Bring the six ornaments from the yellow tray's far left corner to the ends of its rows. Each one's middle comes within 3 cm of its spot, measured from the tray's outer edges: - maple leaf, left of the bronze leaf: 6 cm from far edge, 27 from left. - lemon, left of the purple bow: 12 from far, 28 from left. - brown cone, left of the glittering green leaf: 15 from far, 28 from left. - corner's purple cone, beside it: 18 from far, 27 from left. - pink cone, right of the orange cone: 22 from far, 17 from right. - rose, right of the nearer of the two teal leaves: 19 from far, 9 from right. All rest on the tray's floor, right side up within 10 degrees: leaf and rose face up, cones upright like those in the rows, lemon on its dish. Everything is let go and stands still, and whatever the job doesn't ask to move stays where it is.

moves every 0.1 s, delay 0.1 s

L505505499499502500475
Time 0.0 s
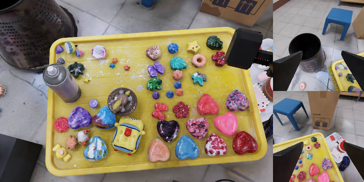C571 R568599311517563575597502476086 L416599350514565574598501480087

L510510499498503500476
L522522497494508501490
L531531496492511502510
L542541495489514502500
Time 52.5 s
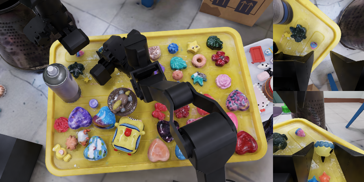C571 R476662343433540562567498574036 L455651342504600500434503575035

R500500500500500500495
R500500501500500500495
R500500500500500500495
R502498499500500500505
R503495497
R506489495500501500500
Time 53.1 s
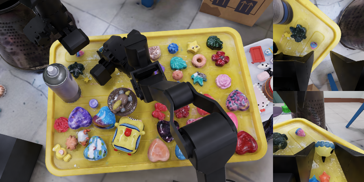C571 R476662342433541562567498574036 L455651342504600500434503575035

R508486492
R507488493
R505492495
R502495498
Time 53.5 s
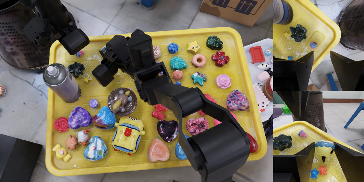C571 R479657340434541563568498573036 L455651342504600500434503575035

R500498499
hold
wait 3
R503499498495503502500
R505498497489506504500
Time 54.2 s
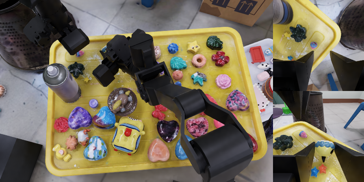C571 R479656339434541562568499573036 L455651342504600500434503575035

R512495494476512508500
R517493492466518512500
R523494491457525515500 L502504498499502501500
R524495489453529516500 L504509496499504502500
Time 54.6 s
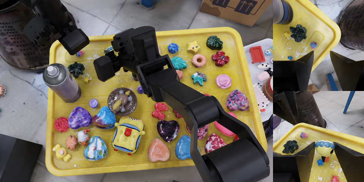C571 R485654336441558556580537546036 L455651342504600499434503575035

R515498493471519510500 L503507496499503501500
R505499498491507503500 L501503498
hold
hold
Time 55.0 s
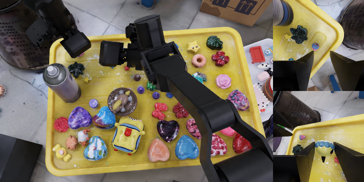C571 R489653334445566551583552521036 L455653341503600498437503577035

hold
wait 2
R502501500495503502500 L502505497500502502500
R503502500492506503500 L506510493499505503500
R507504498482514507500 L507516491498506504500
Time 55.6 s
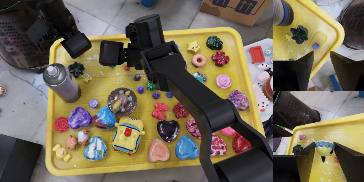C571 R490654334446568549582555514036 L457655340501600498439503579035

R510505496474520509500 L506518492499506504500
R513505495466529512500 L503520495500504502500
R514504495462533512500 L501519498
R515504494460537511500 L499515500
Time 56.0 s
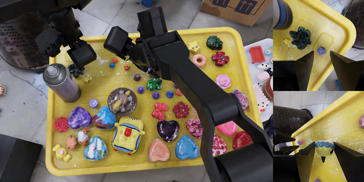C571 R494655333452579537569560460036 L458662337498600497444501583035

R515503494461539510500 L500511500
R515503494463539507500 L500508499
R515503495464539506500 L500505499
R511509496472531503500 L500502500
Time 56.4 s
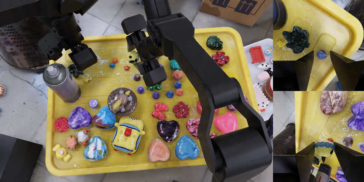C571 R500656331459589518525530408036 L458665337498600497444501583035

R509516497479525502500
R504518498488514501500 L500500500500500500480
R502516499494507500500 L500500500500500500480
R501512499 L500500500500500500492
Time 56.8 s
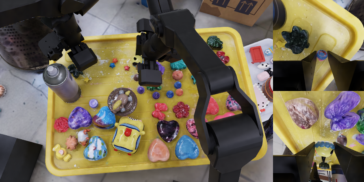C571 R503662330461592509502511401036 L458666337498600497444501583020

R500510500
R500506500
R500504500499501500500
R500502500 L500497500500500500506
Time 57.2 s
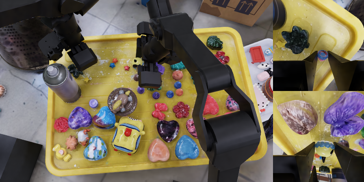C571 R503665330461592509502510401036 L458666337498600497444501583020

L500494500
R500500500500500500514 L500487500
R500501499500500500513 L499482500
R500501499500500500508 L500484500
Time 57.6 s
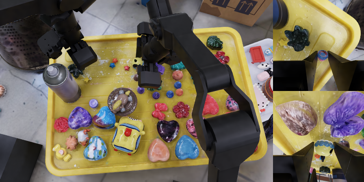C571 R503665330461592509501510400051 L458661338498600497444501583020

L500488500
L500494500
L500497501
hold
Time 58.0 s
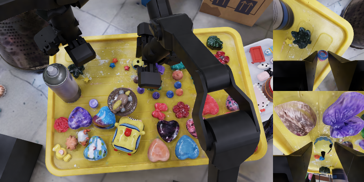C571 R503665330461592509501510400046 L458658338498600497444501583020

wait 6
R501495499
R503490499
R504479497506494499500
R504470495511488499500
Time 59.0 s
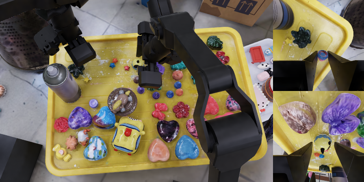C571 R504661329461592510503512401046 L458658338498600497444501583020

R501472493522475496500 L503500503500504500500
R497480491530465494500 L505501505499509500500
R494486490536458491500 L512500510500521500500
R494489489538456488500 L518499513500531501500
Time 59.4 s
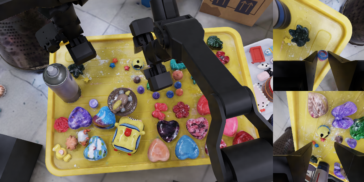C571 R503652326459587526545544422046 L460658340498600497455502589020

R493489489540457485500 L525497508501542501500
R493489489541458484500 L529498501501548501500
R493489489541460481500 L530500497500550501500
R494489489542461480500 L529501497500549501500
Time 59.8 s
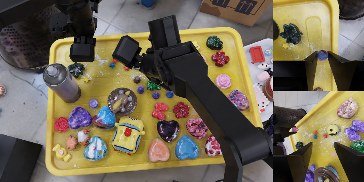C571 R500647321454576546584554493046 L471658341496600499517502598020

R494488490538467480500 L522508498500539501500
R494487491535472481500 L516514500500529501500
R496490493524481487500 L509515500499516501500
R498494495515488491500 L505514501500509500500
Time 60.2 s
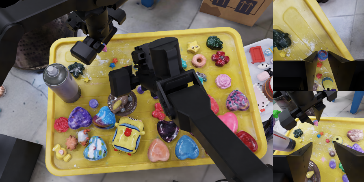C571 R498643318450563559585521549046 L477662340495600499558504581020

R499497498506495496500 L502511501500503500500
L501509500
L500505500
L500504499
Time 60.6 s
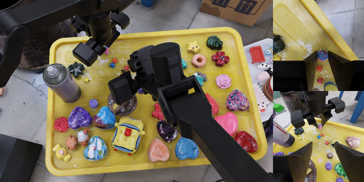C571 R498642317449562560583517553046 L478666341495600499559504580020

L500502500
hold
L500500501500501500515
L500501500500501500515
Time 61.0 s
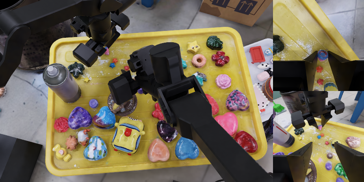C571 R498642317449562560583517553046 L478666341495600499559504580025

L500500500500500500509
hold
hold
hold
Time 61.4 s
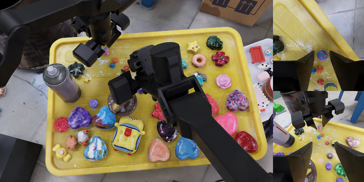C571 R498642317449562560583517553046 L478666341495600499560504580033

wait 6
L500496500
L500491500
R497500504500500500490 L495481499498505500500
R493501508500499500490 L491473498497509501500
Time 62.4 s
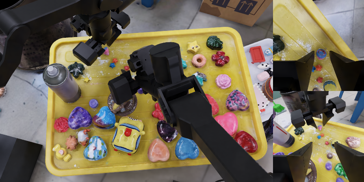C571 R498642317449562560583517553040 L478663341495600499561504579033

R485504518502496500500 L477475495493519500500
R478510526503495499500 L466482492490526500500
R471518533506492497500 L455490485488531497532
R467525537509490496500 L451492480488531493532
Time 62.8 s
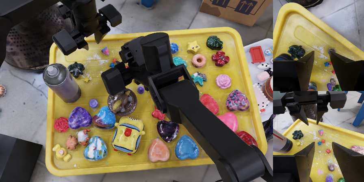C571 R490646327446560559580514559036 L465654338494599488583512554047

R471526533512490496500 L455495479490525490518
R476522528513491498500 L462496480491520489500
R484516518509495499500 L475497485494512492500
R490512510504497499500 L485498490496508494500
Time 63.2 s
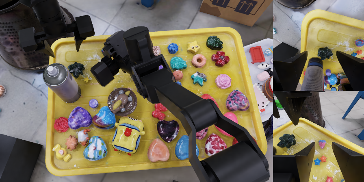C571 R481656338441553561572500569036 L449652330503597476596504526064

R496506504 L494499495498503497500
R499502501 L498500498
hold
hold
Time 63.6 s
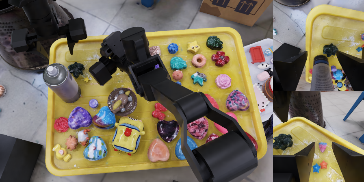C571 R479657339441553561572500570036 L448652329504597474597502524064

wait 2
R498505502
R497509504501500500500
R496513506
R495514507501499500500
R494511506
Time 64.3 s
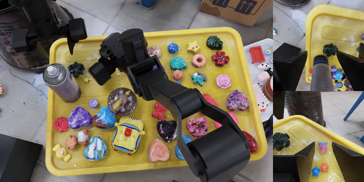C571 R478662341441553561572499570036 L448652329504597474597502524064

R495509505
R497506503
R498505502
R499502501
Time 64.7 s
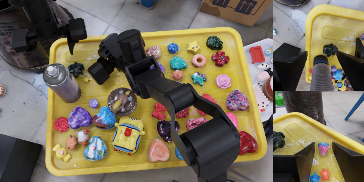C571 R477664342440552561571499570036 L448652329504597474597502524064

hold
R500501500500500500479
R500501500500500500479
R500501500500500500491
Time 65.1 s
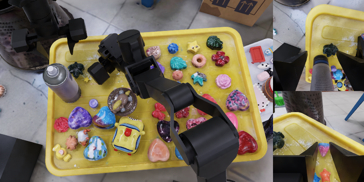C571 R476664342440552561571499571019 L448652329504597474597502524064

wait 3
R501497499500500500506
R503495498
R504489495
R507485493
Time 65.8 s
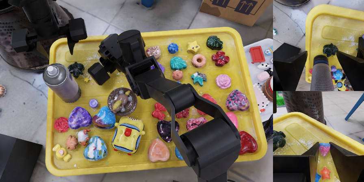C571 R477663341441553561571499570019 L448652329504597474597502524064

R506486494
R504491495
R502494498
R500497499
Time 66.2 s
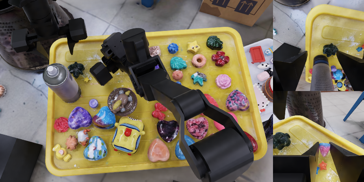C571 R480659340441553561571499570019 L448652329504597474597502524064

hold
hold
R504497498496503503500 L504504498500502500500
R508495496492506505500 L508507495500504500500
R506495498495505504500 L506505497
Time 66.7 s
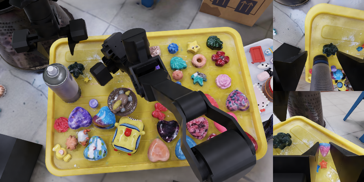C571 R481658339441554561574505567019 L449653328504597474597502522064

R502498499 L502502499
hold
hold
hold
